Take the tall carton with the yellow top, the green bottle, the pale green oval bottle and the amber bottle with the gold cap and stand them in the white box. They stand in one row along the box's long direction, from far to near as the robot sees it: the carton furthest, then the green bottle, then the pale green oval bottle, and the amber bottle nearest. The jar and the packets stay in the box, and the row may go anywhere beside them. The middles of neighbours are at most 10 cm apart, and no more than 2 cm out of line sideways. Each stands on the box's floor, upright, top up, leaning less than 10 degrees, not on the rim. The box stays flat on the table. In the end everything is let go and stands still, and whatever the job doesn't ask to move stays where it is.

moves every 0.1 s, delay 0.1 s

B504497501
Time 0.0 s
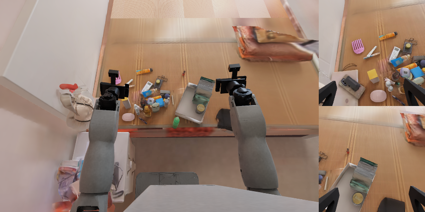C566 R588673366508558581599485501089e581648213 L446679361494562578599514497089e452648210 E500566

L499497500 B508494500
L499497500 B512491500
B515489500
B516488500
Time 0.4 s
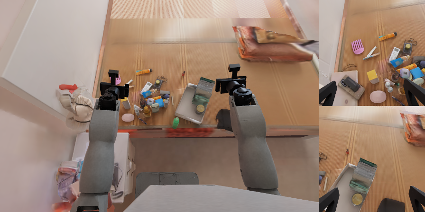C566 R589673366508558581599485501089e581648213 L446679362494562578599514497089e453648210 E500566

B516487500
B516487500
B516487500
B516487500
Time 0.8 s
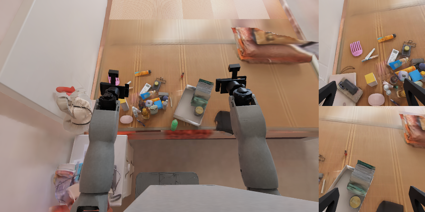C567 R592673362509558581599485500089e583649209 L449680359495562579599514496089e455649207 E500566

B516487500
B516487500
B516487500
B516487500
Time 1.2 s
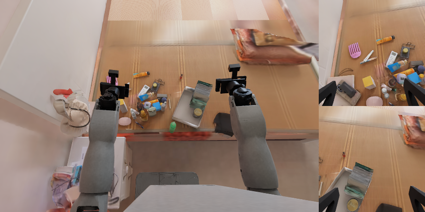C566 R588673367508558581599485501089e580649214 L445680363494562578599514497089e452649211 E500566

B516488500
B516488500
B516488500
B516487500
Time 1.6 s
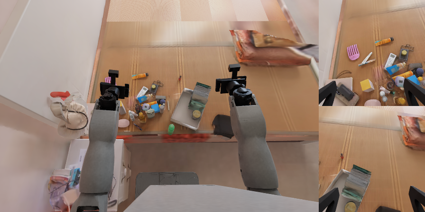C567 R588674365508558581599485501089e581650212 L445681360494562578599514497089e452650209 E500566

B516487500
B516487500
B516487500
B516487500
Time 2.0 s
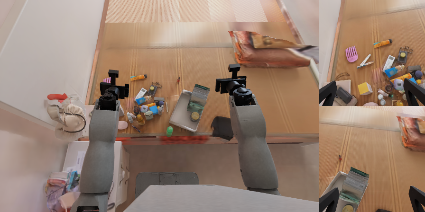C566 R586671367508558581599485501089e579646214 L443677362494562578599514497089e450646210 E500566

B516487500
B517487500
B517487500
B516487500
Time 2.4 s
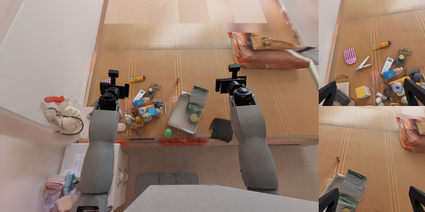C566 R587673367508558581599485501089e581648214 L445679362494562578599514497089e452648210 E500566

B516487500
B516488500
B516488500
B516488500
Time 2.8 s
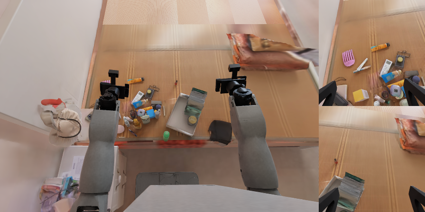C566 R589673371508558581599485501089e583648218 L447679365494562578599514497089e454648214 E500566

B516487500
B516487500
B516487500
B516487500
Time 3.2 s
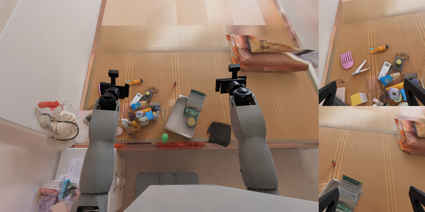C566 R582673366507558581599485503089e578648213 L440679359493562578599514499089e449648208 E500566

B516487500
B516487500
B516487500
B516487500
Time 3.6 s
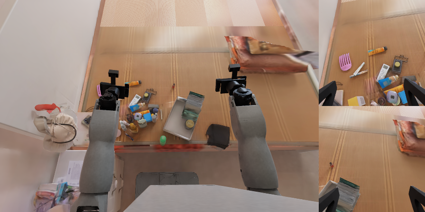C566 R586672364509558581599485500089e577647211 L444678361495562579599514496089e449647209 E500566

B516487500
B516488500
B516488500
B516488500
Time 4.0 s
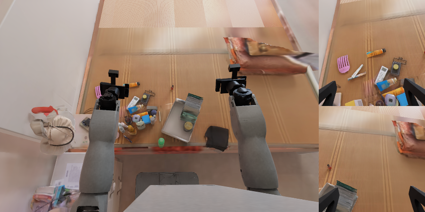C567 R587674363508558581599485501089e580650210 L444681358494562578599514497089e451650207 E500566

B516487500
B516487500
B517487500
B517487500
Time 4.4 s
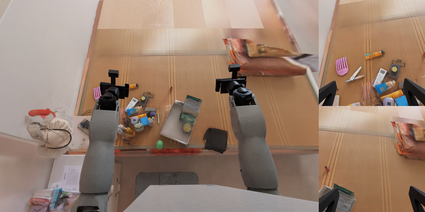C566 R588673365508558581599485501089e581648212 L445679360494562578599514497089e453648209 E500566

B517487500
B516487500
B516487500
B516487500
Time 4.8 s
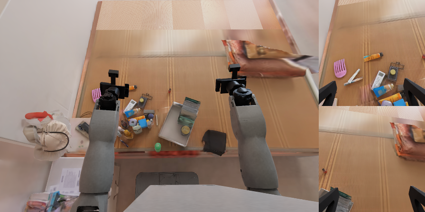C566 R588672367508558581599485501089e581647215 L445678362494562578599514497089e453647211 E500566

B516487500
B516487500
B516487500
B516488500
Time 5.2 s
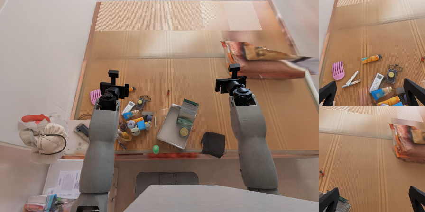C566 R583676366508558581599485501089e575652214 L440682362494562578599514497089e447652210 E500566

B516488500
B516488500
B516487500
B516487500
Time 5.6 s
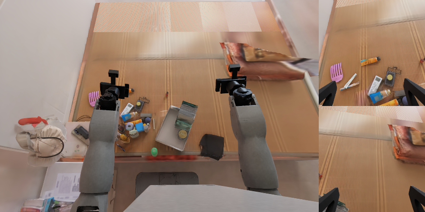C566 R586675365507558581599485502089e580651212 L444681360493562578599514497089e451651208 E500566

B516487500
B516487500
B516487500
B516487500
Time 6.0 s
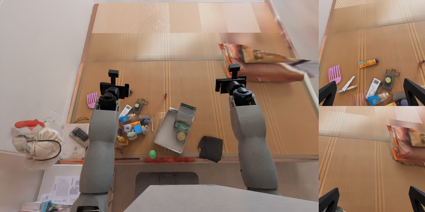C566 R587672363509558581599485500089e579647210 L445678360495562579599514496089e450647208 E500566

B516487500
B516487500
B516487500
B516488500
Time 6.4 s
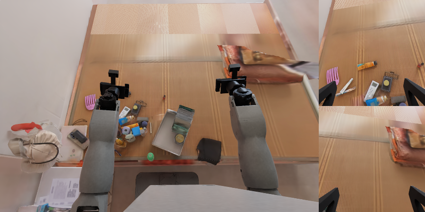C566 R587672366508558581599485501089e580648214 L444679362494562578599514497089e451648210 E500566

B516488500
B516488500
B512490500
B508493500
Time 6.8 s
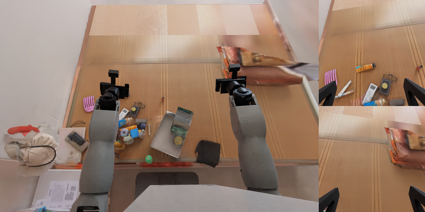C566 R584673365507558581599485502089e579648212 L442679359493562578599514498089e450648207 E500566

B505496500
hold
hold
hold
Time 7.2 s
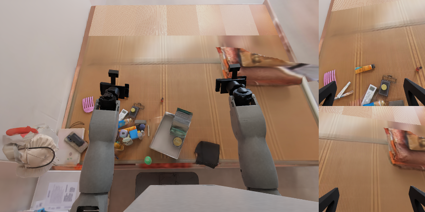C566 R590672366507558581599485502089e584648213 L447679360493562578599514498089e455648208 E500566

hold
R500507500e500507500 L500507500e500507500
R500514500e500514500 L500514500e500514500
R500520500e500520500 L500520500e500520500
R500522500e500522500 L500522500e500522500
R500523500e500523500 L500523500e500523500
R500523500e500523500 L500523500e500523500
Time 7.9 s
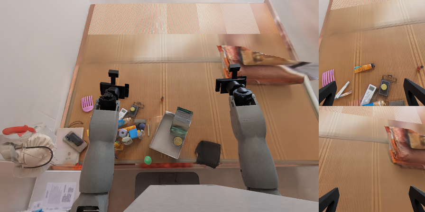C566 R588678366508558581599485501089e581653213 L446684362494562578599514497089e452653210 E500566

R500523500e500523500 L500523500e500523500
R500522500e500523500 L500523500e500523500
R500522500e500522500 L500523500e500522500
R500523500e500522500 L500522500e500522500
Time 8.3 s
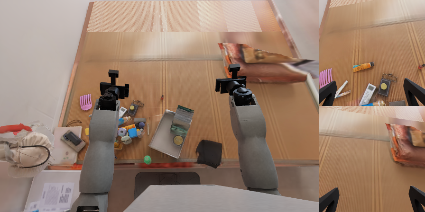C566 R588676367508558581599485501089e582652214 L446683361494562578599514497089e453652210 E500566

R500523500e500523500 L500522500e500523500
R500523500e500523500 L500523500e500523500
R500523500e500523500 L500523500e500523500
R500522500e500523500 L500523500e500523500
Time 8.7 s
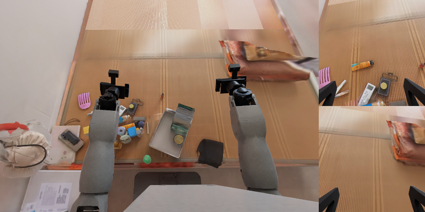C566 R586674364508558581599485500089e578650211 L443681360494562578599514496089e449650208 E500566

R500523500e500523500 L500523500e500523500
R500523500e500523500 L500523500e500523500
R500523500e500522500 L500522500e500522500
R500516500e500516500 L500516500e500516500
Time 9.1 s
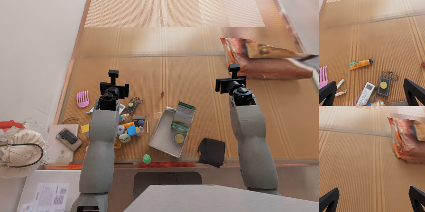C565 R588674368506558581599485503089e583649215 L445680361493562578599514499089e455649210 E500566

R500510500e500510500 L500510500e500510500
R500506500e500506500 L500506500e500506500
R500504500e500506500 L500504500e500506500
R500504500e500507500 L500504500e500507500
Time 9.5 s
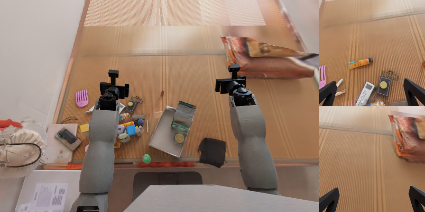C566 R591673366508558581599485501089e584648214 L448679361494562578599514497089e456648210 E500566

R499505500e500507500 L500505500e500507500
R500504500e500505500 L500505500e500505500
R500504500e500505500 L500504500e500505500
R500504500e500506500 L500504500e500506500
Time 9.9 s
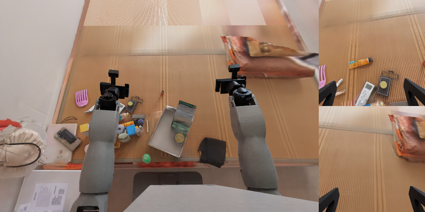C566 R591673366508558581599485501089e584648214 L448679361494562578599514497089e456648210 E500566

R500505500e500507500 L500503501e500507500
R500505500e500507500 L501505500e500507500
R500504500e500506500 L500505500e500506500
R500504500e500506500 L500504500e499506500
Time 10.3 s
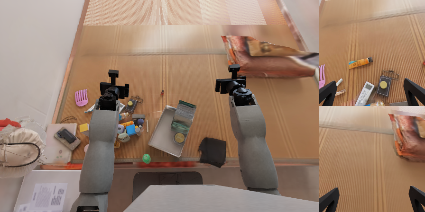C566 R583672364508558581599485501089e576647211 L440677360494562579599514497089e447647208 E500566

R500504500e500506500 L500504500e499506500
R500504500e500505500 L500504500e500505500
R500502500e500503500 L500503500e500503500
Re500502500 Le500502500
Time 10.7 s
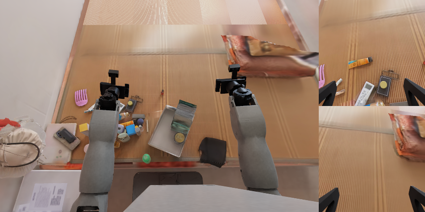C566 R583672364508558581599485501089e576647211 L440677360494562579599514497089e447647208 E500566

Re500502500 Le500502500
Re500502500 Le500502500
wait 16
L497504498
L494506495
L487512489499499500490
L480517484499499499490
L471527474496496498494
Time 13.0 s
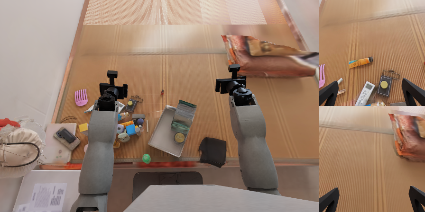C566 R583671364508558581599485501089e576647211 L438678358494561579599513498081e447646206 E500566

L464533468493494497500
L458538464491492496500
L457541461490492495500
L456542460489491495500
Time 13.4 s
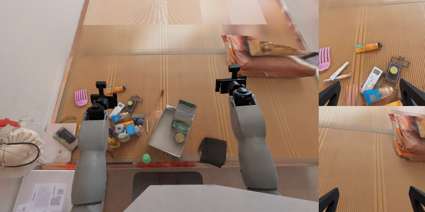C566 R583671364508558581599485501089e576647211 L424689347491568573600508506078e445646200 E500566

L457542460489491495500
L458541461489491495500
L457540461489491495500
L458538463490491496500
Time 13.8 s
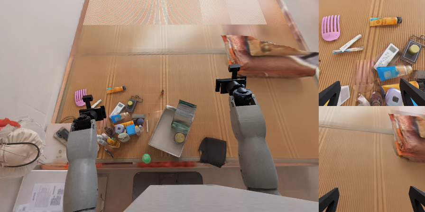C566 R583671364508558581599485501089e576647211 L406705332487578561598502518078e443645195 E500566

L460536465491492496500
L467531470493494496500
L471528473494496497500
L476522479496498499500e483497494
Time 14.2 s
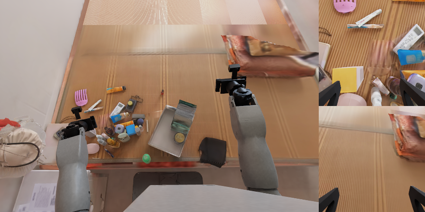C566 R583671364508558581599485501089e576647211 L391717319486585551596499528078e440645194 E500566

L480518483e483497493
L484511488
L489508491
L496504496
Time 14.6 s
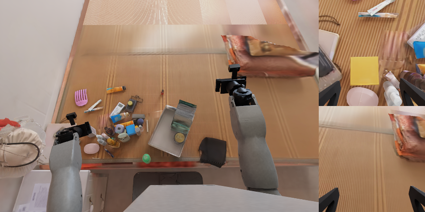C566 R583671364508558581599485501089e576647211 L384723313486587548596499529078e435643192 E500566

L498503499
L500502499
L500502499
L500502500
L501502500
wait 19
L498506500500499500500
L497512500
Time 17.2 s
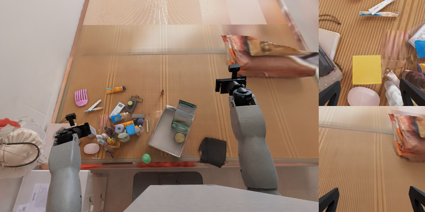C566 R583671364508558581599485501089e576647211 L383724312486587548596499529078e435643192 E500566

L494521504500497499500
L492528507500496499500
L494525513
L496518515
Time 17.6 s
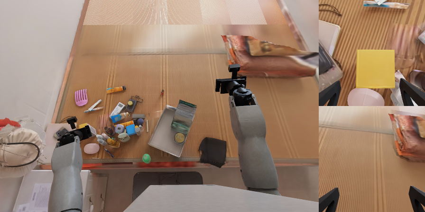C566 R583671364508558581599485501089e576647211 L381733311485587546595499532078e435644196 E500566

L497512511
L499509507
L498504505500500501460
L498501503500500501460
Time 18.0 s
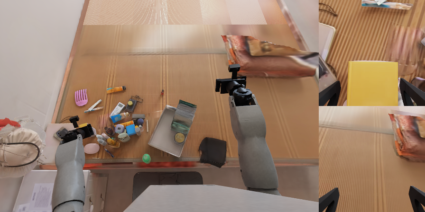C566 R583671364508558581599485501089e576647211 L381739314485587547594498533071e435644201 E500566

L499499503500500500466
L499499502500500500485
L499499502500500500486
L498499503500500501486
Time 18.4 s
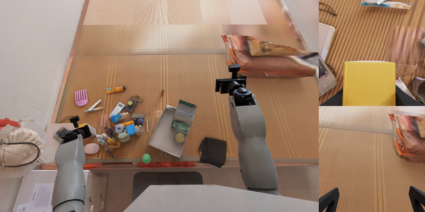C566 R583671364508558581599485501089e576647211 L381739314485587546594498533044e435644202 E500566

L498499503500500501486
L499499503
L498499503
L499499502
L499499502
L499499502
L498500501
L498500501
L499500502
L499500502
L498499502
L499499502
L499499502
L498500502
L498500501
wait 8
L500496500
L500491501
L501478500
L501466501
L500450501
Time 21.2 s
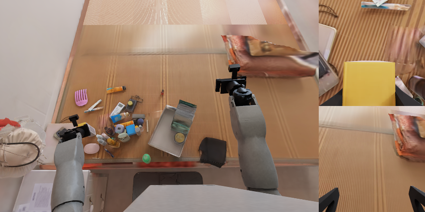C566 R583671364508558581599485501089e576647211 L381733315485588545594499533044e434644200 E500566

L501442499501501500490
L502440501502505500490
L503445500501508500490
L511457501500510500490
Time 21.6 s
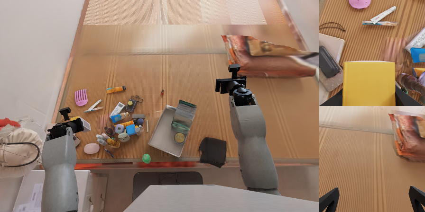C566 R583671364508558581599485501089e576647211 L381711316487587547596498529044e432643193 E500566

L520466505500511501490e472490484
L541479510501517500490e468488486
L557487512501523499490
L560493513500526501490
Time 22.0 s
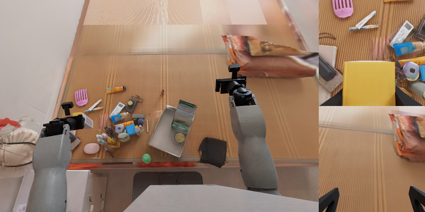C566 R583671364508558581599485501089e576647211 L393699318497588548599498510044e421638188 E500566

L562496517501527501490
L564495520501528501490
L564492523502528501490e462486530
L564491525503528500490e465487538
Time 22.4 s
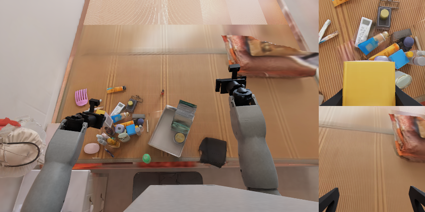C566 R583671364508558581599485501089e576647211 L421701322516588544596497471044e409633191 E500566

L563491526503529500490
L561491527503528501490
L563492527502528501490
L570493527502530500490e498496561
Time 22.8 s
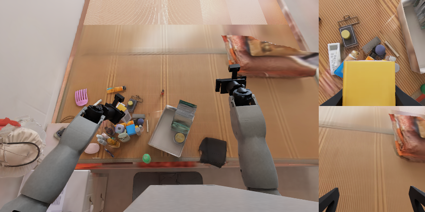C566 R583671364508558581599485501089e576647211 L447699329531588536578498438044e399629207 E500566

L578494527502533499490e505497568
L586494529502536499490e515498576
L594494531502539499490e525498583
L602493534502540500490e537499589
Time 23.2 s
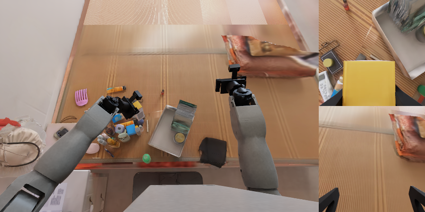C566 R583671364508558581599485501089e576647211 L466699334541588526557498418044e400629223 E500566

L609492535502540500490e548500592
L593492529502534500490e544500577
L596497528501530499490e553502572
L595502529502525500490e562503567
